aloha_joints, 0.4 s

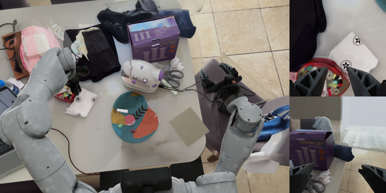R joints -93 -80 123 -127 1 49 48, 463 -305 216, 93 27 -26, 27 -96 -3, 79. L joints 148 68 -107 -71 -73 20 -52, 500 267 87, -1 -1 -100, -96 -26 1, 32. Camera 38 -6 1214, 32 -2 -95, -10 -99 -2
[2.581, 1.191, -1.859, -1.247, -1.271, 0.349, -0.907, 0.41, -1.626, -1.394, 2.154, -2.215, 0.020, 0.855, 0.843, 1.00]

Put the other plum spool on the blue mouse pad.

[2.666, 1.197, -1.849, -1.068, -1.260, 0.301, -0.983, 0.42, -1.626, -1.394, 2.154, -2.215, 0.020, 0.855, 0.843, 1.00]
